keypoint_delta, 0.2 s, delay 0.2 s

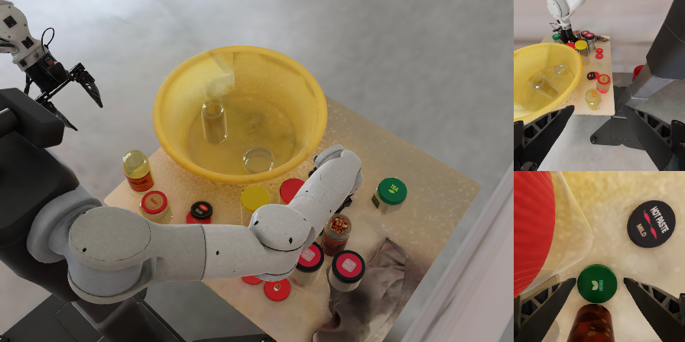R 175 1226 601, -6 100 2, 88 5 48, 81. L -410 970 755, 54 74 -39, -59 0 -81, 81. Camera 1248, 0 85 52, 100 0 0

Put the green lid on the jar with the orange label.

R501503501495499497503500502 L500500500497500496503500503
